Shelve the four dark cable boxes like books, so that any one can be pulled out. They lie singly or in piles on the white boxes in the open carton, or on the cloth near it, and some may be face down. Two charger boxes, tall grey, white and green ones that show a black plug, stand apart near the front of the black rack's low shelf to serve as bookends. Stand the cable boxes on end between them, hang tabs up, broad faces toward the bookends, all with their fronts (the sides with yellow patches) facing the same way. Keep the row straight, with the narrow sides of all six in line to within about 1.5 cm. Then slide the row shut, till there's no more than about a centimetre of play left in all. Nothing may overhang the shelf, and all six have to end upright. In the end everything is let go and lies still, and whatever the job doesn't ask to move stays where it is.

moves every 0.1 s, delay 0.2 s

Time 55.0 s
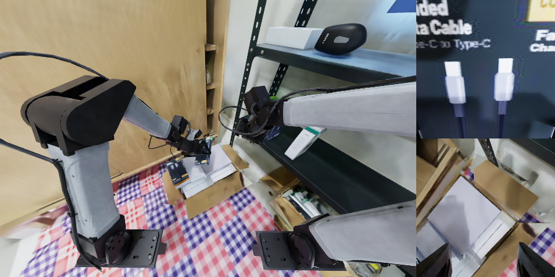C546 R537595341494585552592526469055 L496621341572569512567436462088

R464481489495477521500 L542470496511522479490
R467480492497479520500 L538472495510520480490
R469482494497481518500 L534474494508519482490
R475487496498486514500 L526477493506515485490
R479489498499489511500 L521479494505512488490
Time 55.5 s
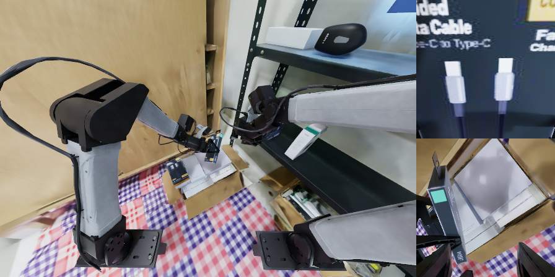C546 R527594336464585538589543487055 L508616341585552502544431442088

R485494498499493508500 L513489491501508492490
R489498499498495505500 L509497490499506495490
R492501499498497503500 L507502489497505497490
R494501499498498502500 L506503489497505497490
R494500499499498502500 L506502489497504497490
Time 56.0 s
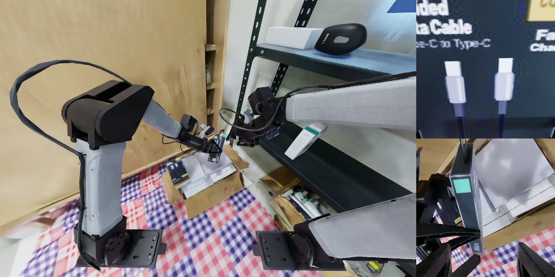C546 R525595335458585533588547490055 L510617340587550499539430440088

R494501498 L506501489497504497490
R494502497498498502500 L505501489497504498490
R495504496498498501500 L505502488497504498490
R495505495497498501500 L504503488496503498490
R495504495 L504502488496503498490
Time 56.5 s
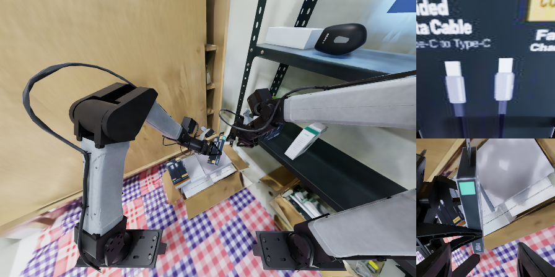C546 R525596335458585532588547490055 L510620340586550498540430441088

R495503495 L505500488497503498490
R495501496 L505497490498503498490
R495501496 L505496491498503498490
R494500496 L506496491498503497490
R494500496 L506495491498503497490
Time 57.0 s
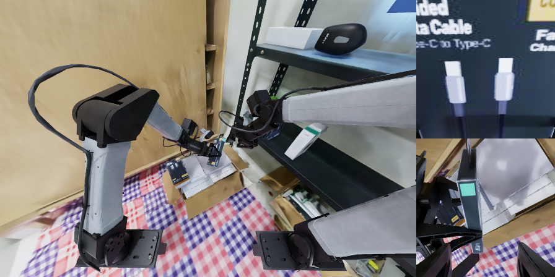C546 R525597335458585531588547489055 L509621339586551497540429442088

R495500496 L506496491498503497490
R495500497 L506496491498503497490
R495500496 L506496491498503497490
R494500496 L506495491498503497490
R494500496 L506495491498503497490
R495500496 L505495493498503497490
R495500497 L505495494498503497490
R495500497 L505495494499503497490
R495500496 L505494494499503497490
R494500496 L505494494499503497490
R494500496 L505495494499503497490
R495500496 L504495494499503497490
R495500497 L505495494499503497490
R495500497 L505494494499503497490
R494500496 L504495494499503497490
R494500496 L505495494499503497490
R495500496 L505494494499503497490
R495500497 L505495494499503497490
R495500497 L505495494499503497490
R494500496 L504495494499503497490
R488508500499498502500 L505495494498503497490
R483515505499497502500 L505494494499503497490
R478525508498496502500 L504495494499503497490
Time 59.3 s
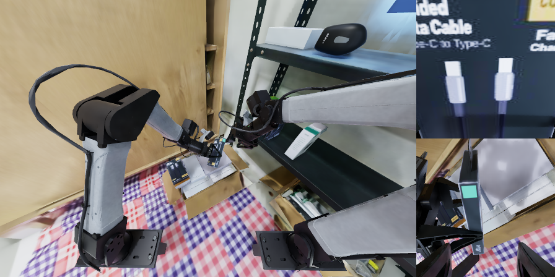C546 R524598336458585532588547490055 L510622338586551497540429442088

R472529507498496502500 L505495494499503497490
R472526507499496502500 L505494494499503497490
R474523505498497502500 L504494494498503497490
R479518504498497502500 L505494494499503497490
R481513504499498502500 L505494494499503497490
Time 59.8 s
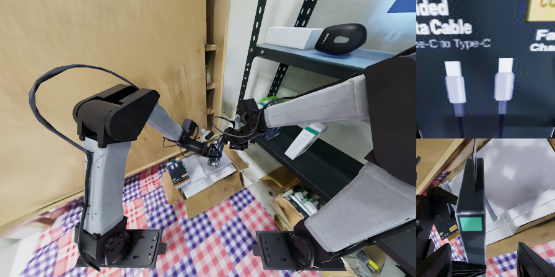C546 R517610341456585530588548494055 L510622338586551496540429442088

R485503504 L505494494499503497490
R487497502 L505494494499503497490
R489494502 L505494494499503497490
R490494502 L505494494499503497490
R490494502500499502460 L504495495499502497490
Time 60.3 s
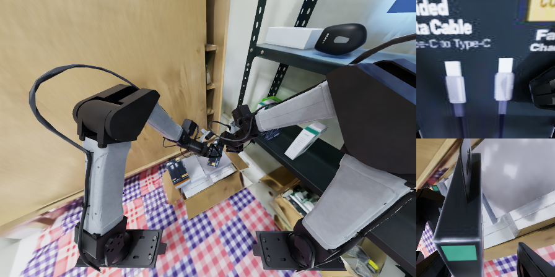C546 R515614341456585529588548493055 L510622338586551496540429442088

R490494502500498502460 L503495497
R490494502501499502466 L501497498
R494496503501499500481 L500496500
R493496503501499501484 L500496500
R493495503501498501486 L500496500
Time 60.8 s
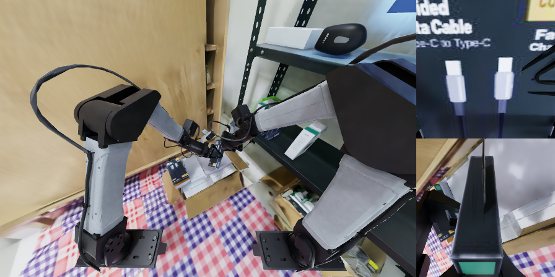C546 R514614341455585529587549493014 L511621337586550495538428442088

R493495503501498501486 L500496499
R493495503501498501486 L500496499
R493495503 L500496499499501499514
R492495503 L500496499499501499511
R493495503 L500496500500500498509
R493494502 L500496503
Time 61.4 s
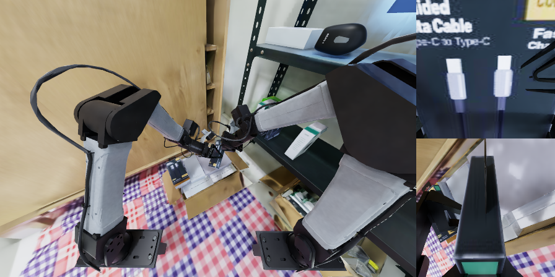C546 R514614341455585528587548492014 L511621336587550493537427443098

R493494502 L500497503
R493494502 L499497502
R493494502 L492493502
R493494502 L485490503
R493494502 L476482503
R494494502 L466474507
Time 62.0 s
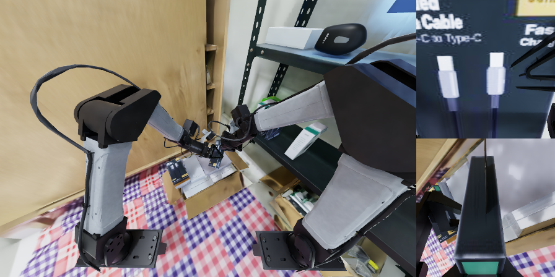C546 R514614341455585528587548493014 L510621335586550492537426444098

R499493501502501499490 L466473513505496502500
R504492500503504497490 L471477516506494505500
R510487500505509493490 L476486514503490509500
R514481499507512491490 L475495513500487513500
R520476498509516488490 L473501511497484516500
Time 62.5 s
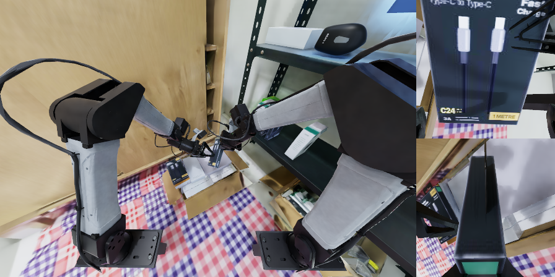C546 R514613342458585531588546493014 L500617335585552493542425449098

R526477496509519486490 L471503511495481517500
R530481495508522485490 L469504511494480518500
R533482496509523484490 L468504512493479518500
R536482496509524484490 L467504512494479518500
R538482496510524484490 L466504511494479518500
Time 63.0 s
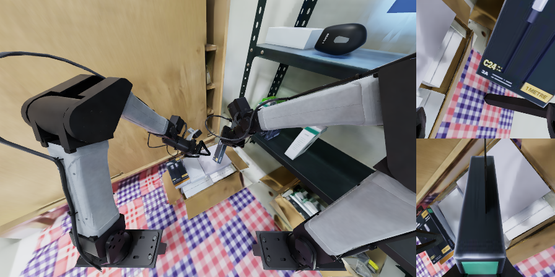C546 R520604343478586547592533481014 L492619336575566502561430463098

R539480496511525484490 L465504510494479518500
R539480495512525484490 L464504510495478519500
R538478494513524484490 L463504509495478519500
R539476493513524484490 L462504509495478519500
R539475492514524483490 L462505509495478519500
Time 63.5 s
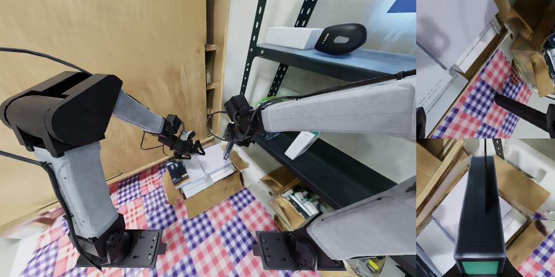C546 R530597342507581558590519462014 L483622337560579508579441484098

R538473492515524483490 L462505508496478519500
R537472493516524483490 L462505508496478519500
R537470493517523484490 L462504508496478519500
R537468495518523484490 L462503508496478519500
R536467495518523484490 L462502509497478519500
